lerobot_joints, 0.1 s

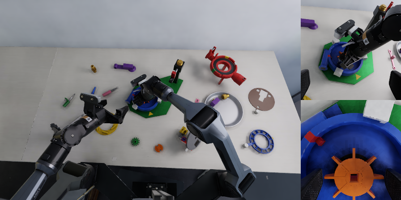R joints 39 139 -110 -1 53 9, 382 69 33, 19 16 -97, 58 -81 -2, 79. L joints -15 50 -26 -45 21 32, 246 178 236, 71 -45 -54, -34 -89 30, 100. Camera -17 24 871, 42 2 -91, 5 -100 0
{"right_j1.pos": 39.1, "right_j2.pos": 138.7, "right_j3.pos": -110.3, "right_j4.pos": -0.6, "right_j5.pos": 52.7, "right_j6.pos": 9.4, "right_grip.pos": 79, "left_j1.pos": -15.3, "left_j2.pos": 50.5, "left_j3.pos": -26.3, "left_j4.pos": -45.3, "left_j5.pos": 21.2, "left_j6.pos": 31.7, "left_grip.pos": 100}

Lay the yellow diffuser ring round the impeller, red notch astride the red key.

{"right_j1.pos": 39.0, "right_j2.pos": 137.4, "right_j3.pos": -109.8, "right_j4.pos": -0.1, "right_j5.pos": 53.6, "right_j6.pos": 8.8, "right_grip.pos": 80, "left_j1.pos": -15.3, "left_j2.pos": 50.5, "left_j3.pos": -26.3, "left_j4.pos": -45.3, "left_j5.pos": 21.2, "left_j6.pos": 31.7, "left_grip.pos": 100}
